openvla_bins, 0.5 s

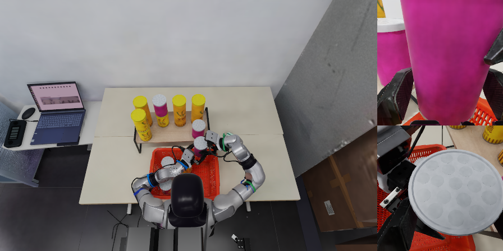R 63 98 1011, -80 16 58, 19 -85 50, 66. L 62 116 1050, 71 -60 37, 70 62 -36, 67. Camera 1174, 1 -51 -86

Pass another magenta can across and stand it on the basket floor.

127 128 129 129 127 127 167 125 132 125 128 128 128 255
